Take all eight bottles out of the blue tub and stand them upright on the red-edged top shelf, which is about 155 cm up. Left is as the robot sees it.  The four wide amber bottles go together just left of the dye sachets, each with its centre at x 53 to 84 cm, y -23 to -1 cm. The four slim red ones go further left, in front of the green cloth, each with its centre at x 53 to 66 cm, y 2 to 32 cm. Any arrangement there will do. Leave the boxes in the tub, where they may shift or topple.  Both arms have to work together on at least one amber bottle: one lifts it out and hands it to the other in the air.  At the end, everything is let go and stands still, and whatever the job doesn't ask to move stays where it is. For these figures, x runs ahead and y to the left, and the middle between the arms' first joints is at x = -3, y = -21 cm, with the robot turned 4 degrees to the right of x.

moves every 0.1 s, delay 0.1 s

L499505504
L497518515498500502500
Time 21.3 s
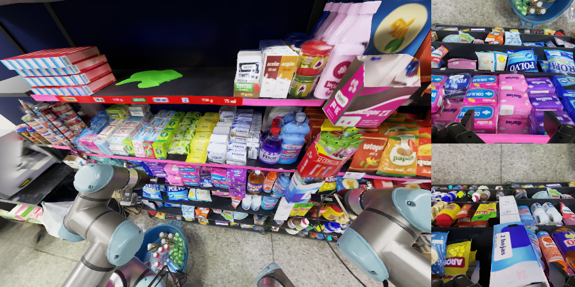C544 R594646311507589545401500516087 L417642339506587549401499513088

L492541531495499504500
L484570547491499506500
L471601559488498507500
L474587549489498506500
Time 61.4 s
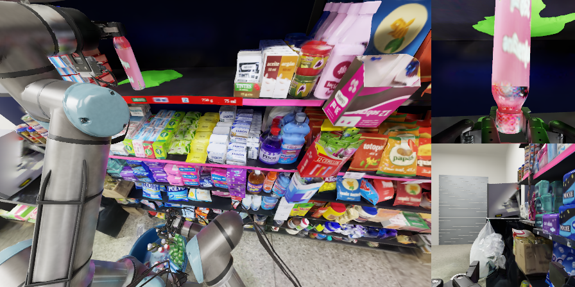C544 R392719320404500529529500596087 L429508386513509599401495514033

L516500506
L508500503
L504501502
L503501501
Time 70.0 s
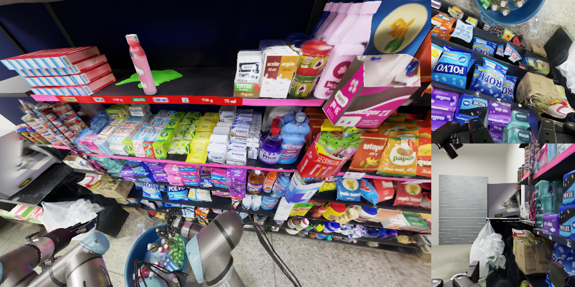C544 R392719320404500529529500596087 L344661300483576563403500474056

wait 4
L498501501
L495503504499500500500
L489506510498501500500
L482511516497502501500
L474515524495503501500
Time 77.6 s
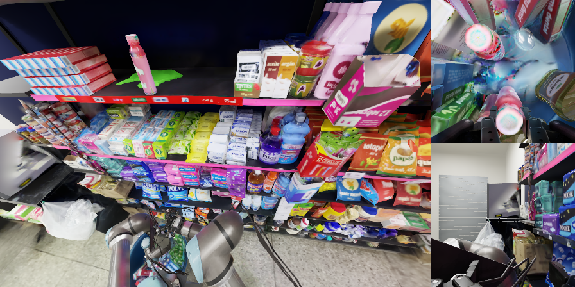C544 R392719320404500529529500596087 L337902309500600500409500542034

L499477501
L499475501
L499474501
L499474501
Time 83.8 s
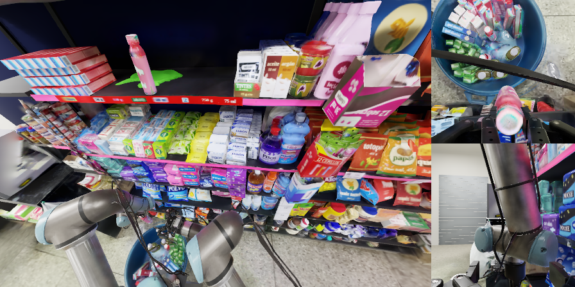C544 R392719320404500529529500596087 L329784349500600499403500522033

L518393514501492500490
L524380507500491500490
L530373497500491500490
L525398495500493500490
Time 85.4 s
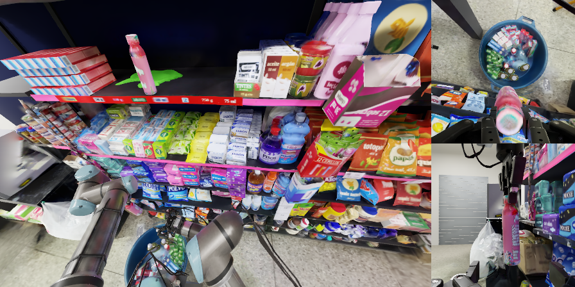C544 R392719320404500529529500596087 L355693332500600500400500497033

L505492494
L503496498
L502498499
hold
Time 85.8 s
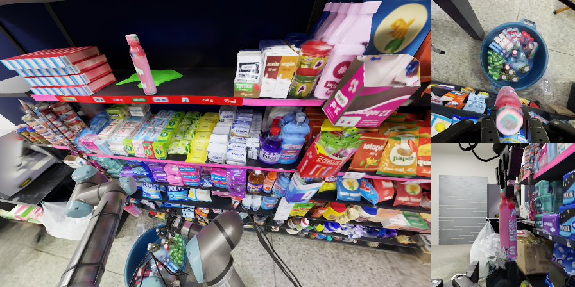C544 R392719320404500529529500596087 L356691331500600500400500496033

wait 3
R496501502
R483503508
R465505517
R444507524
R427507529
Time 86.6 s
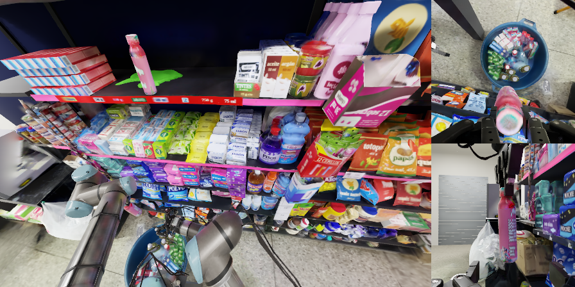C544 R387719322404500529529500596087 L356691331500600500400500496033

R414505530
R409502527
R411499521
R421498515
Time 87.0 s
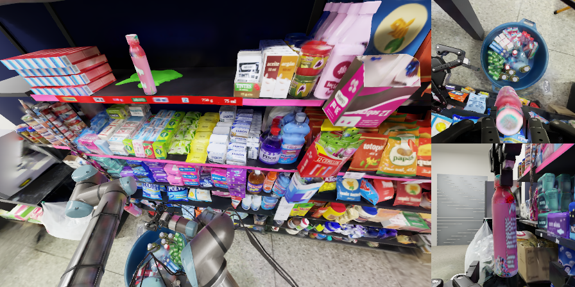C544 R367720330404500529529500596087 L356691331500600500400500496033

R439497509
R459498504
R476500502
R488501500
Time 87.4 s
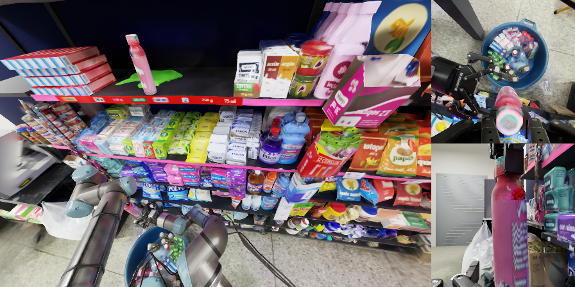C544 R353719332404500529529500596087 L356691331500600500400500496033

R494502500
R497502499
R498502499
R499502499
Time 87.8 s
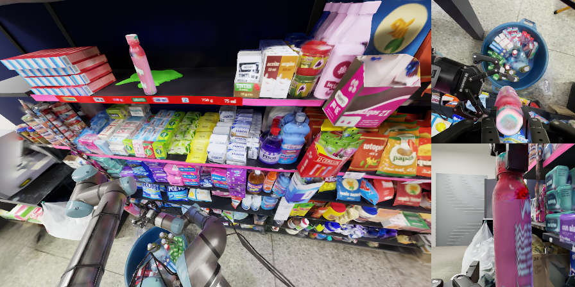C544 R352719332404500529529500596087 L356691331500600500400500496033

hold
hold
hold
hold
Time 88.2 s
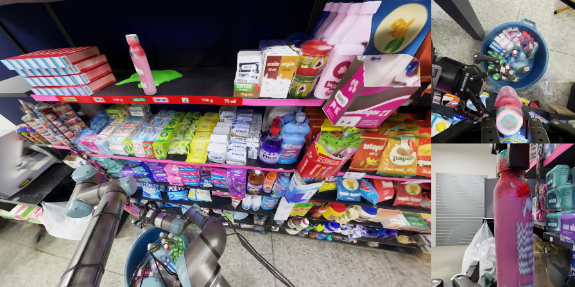C544 R352720332404500529529500596087 L356691331500600500400500496033

R501499501500500500460
R501498501500500500460
R501498501500500500460
R501498500
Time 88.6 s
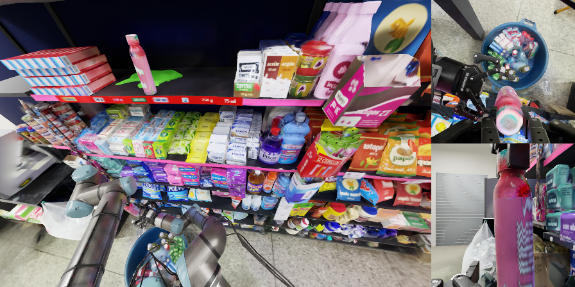C544 R352720332404500529529500596080 L356691331500600500400500496033

R500498501500500500460
R500497501500500500460
R500497501501500500460
R500497501501500500460
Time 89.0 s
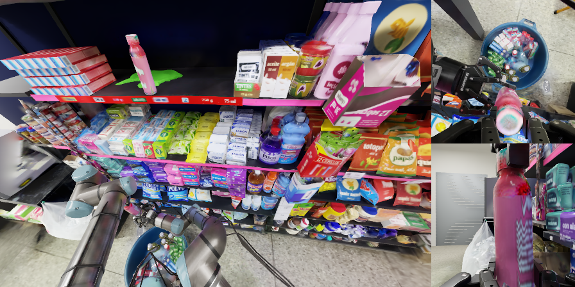C544 R352720332404501529529500596045 L356691331500600500400500496033

R500497500501500500460 L500500500502500500525
R500497500500499500460 L500500501504500501525
R500498500500499500460 L500500502513500501525
L500500502520500501525
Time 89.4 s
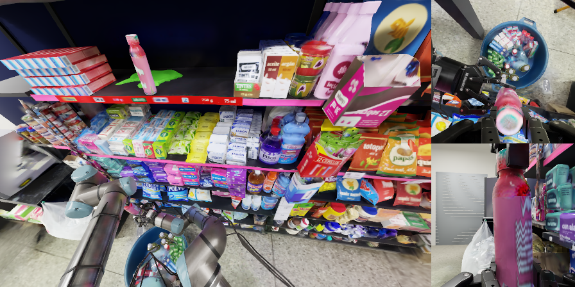C544 R352720332404501529529500596044 L356691331500600502400500496034

L500500503526500501524
L500499503530500501508
L500499503532500501500
L500499503534500502500
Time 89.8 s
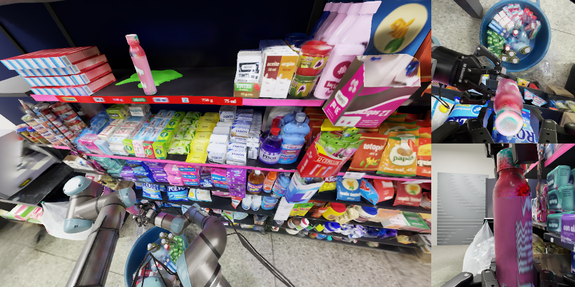C544 R352719332404500528528500596044 L356691332499597524400500496058

L500499503534500502500
L500498502534500502500
R500502500 L500498502534500502500
R500502500 L500498502534500501500
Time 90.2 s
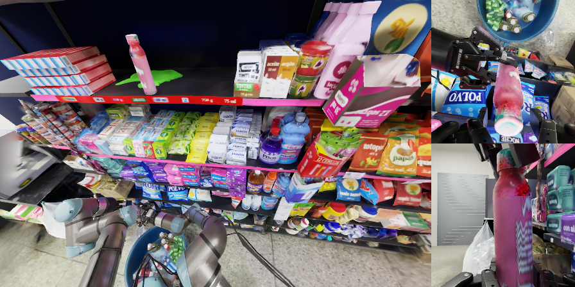C544 R352719332404500528528500596044 L356691333498586551400500496058

L501497502534500501500
L501497501534500501500
L501498501534500502500
L501498500534500502500
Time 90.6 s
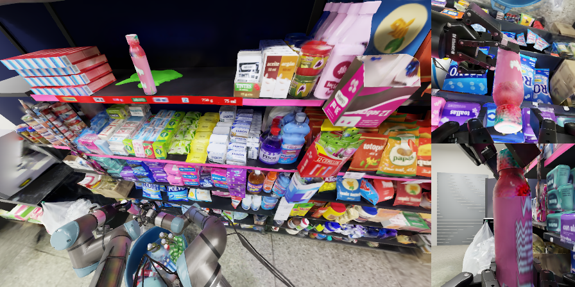C544 R352719332404501529529500596044 L356690334497568573400500496058

L501497500534500502500
L501497499534501502500
L502497499534501501500
L502497499534501501500
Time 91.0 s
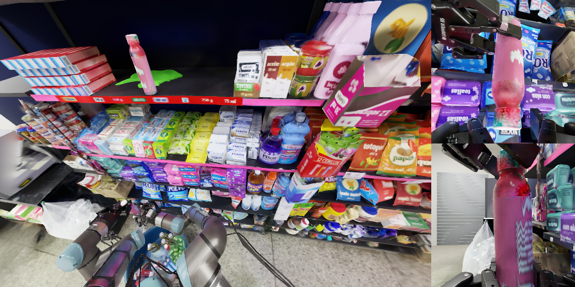C544 R352719332404501529529500596044 L355689335496544590400500496058

L502498499534500501500
L502498498534500501500
L502499499526500501460
L502500499519500501460
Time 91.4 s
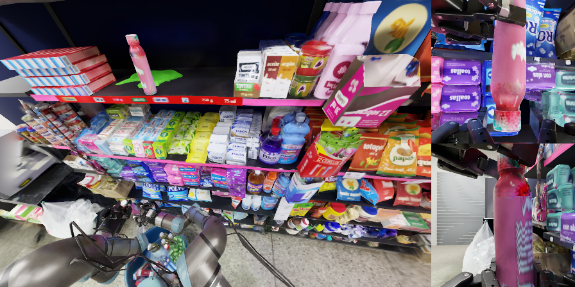C544 R352719332404501529529500596044 L356688335496518598400500496058

L502501499511500501460
L501501500506500500490
L501501500503500500460
L500501500501500500467
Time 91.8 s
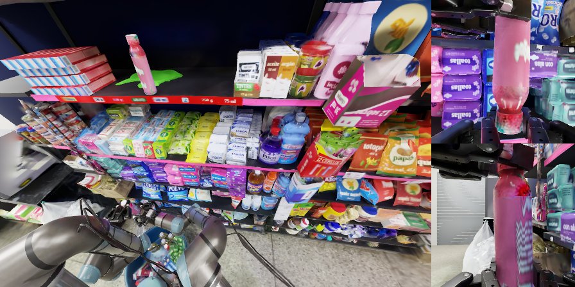C544 R352720332404501529529500596044 L356688335496509600400500496033

L500501501500500500467
L500501501499500500467
R500499500500500500540
R500498500500500500540
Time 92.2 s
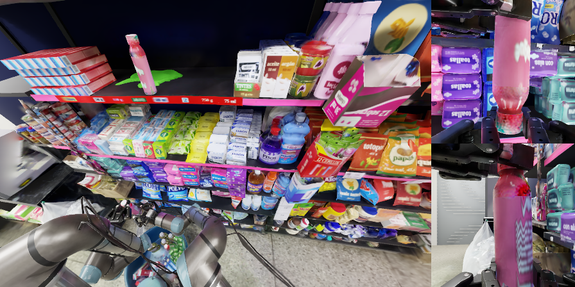C544 R352720332404501529529500596043 L356688335496508600400500496033

R500498500500500500540
R500498500500500501540
R500498500500500501540
R500499500500500500529
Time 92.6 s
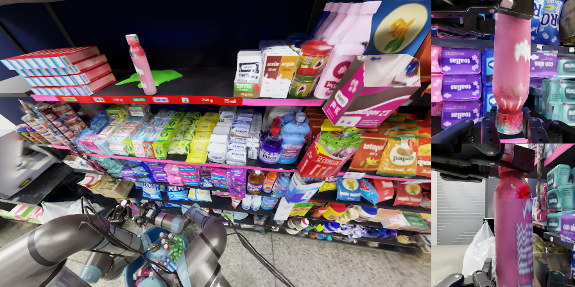C544 R352719332404500529529500596074 L356688335496509600400500496033

R500500500500500500513
hold
hold
hold
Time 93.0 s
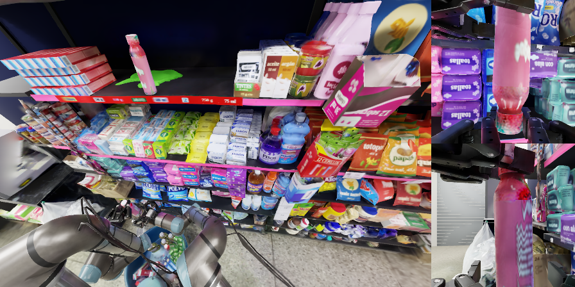C544 R352719332404500529529500596087 L356688335496509600400500496033

hold
R504501500
R516503499
R534504496
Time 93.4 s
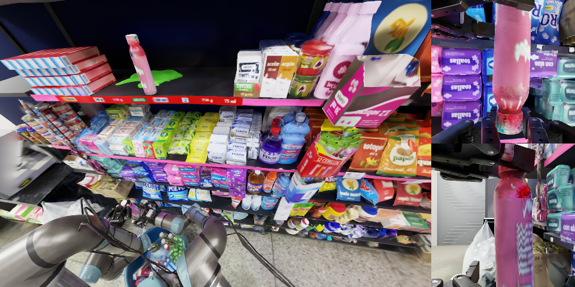C544 R352719332404501528528500596087 L356688335496509600400500496033

R554504493
R573504486
R586502480
R592499473
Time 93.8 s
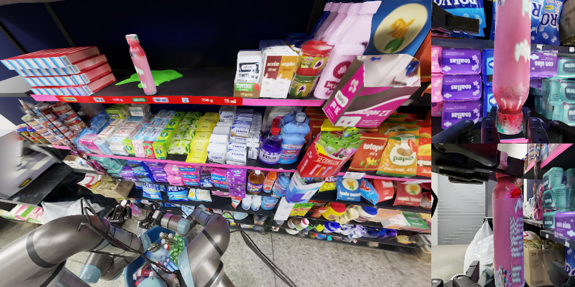C544 R366721330404501528528500596087 L356688335496509600400500496033

R590496469
R580494468
R562494473
R542495481
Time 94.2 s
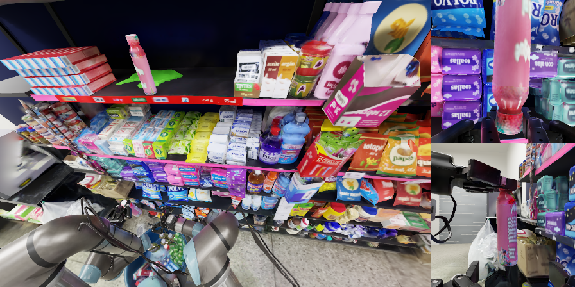C544 R384720323404501528528500596087 L356688335496509600400500496033

R525496489
R513498494
R506498498
R503499499
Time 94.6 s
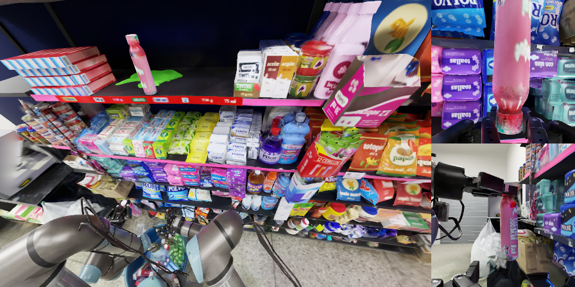C544 R392719320404501528528500596087 L356688335496509600400500496033

hold
hold
hold
hold
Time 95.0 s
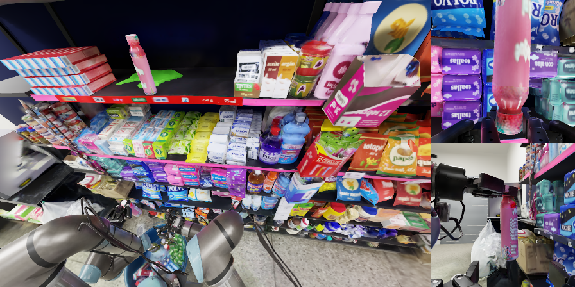C544 R393719320404500529529500596087 L356688335496509600400500496033

hold
L499500501
L497498504
L493495509
L488490516
L483485523
L479478531
L475471537
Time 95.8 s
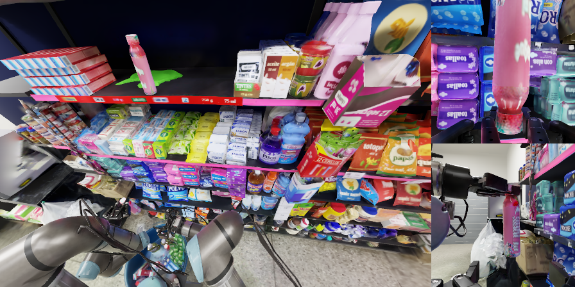C544 R393719320404500529529500596087 L353686339496509600400500496033

L472463543
L470453547
L469442550
L469430552
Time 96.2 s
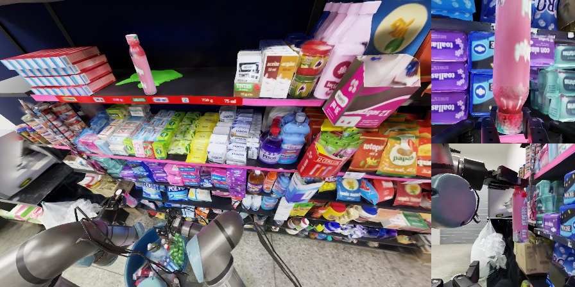C544 R393719320404500529529500596087 L346677350496509600400500496033

L470418551
L473406549500499500490
L477394545
L483383540
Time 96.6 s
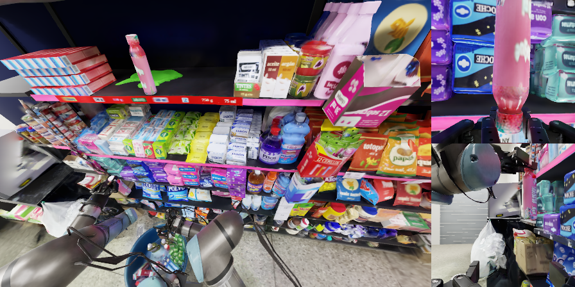C544 R393719320404500529529500596087 L339657362496509599400500496033

L489372532
L495399521
L500393513
L506386505
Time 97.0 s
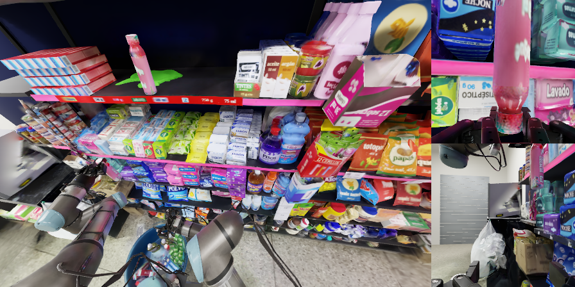C544 R393719320404500529529500596087 L336630370495509599400500495033

L512373497500499500490
L512397495
L518391486
L524387476
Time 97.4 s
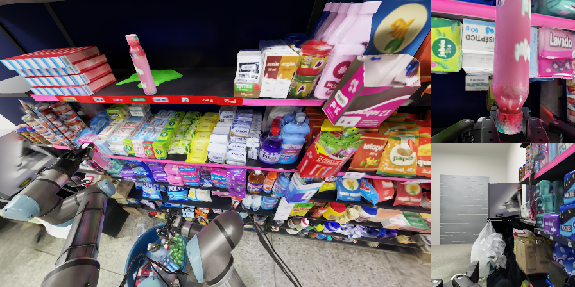C544 R393719320404500529529500596087 L338602369495509599400500495033

L531377465
L527402469
L532400460
L537401452500499500490
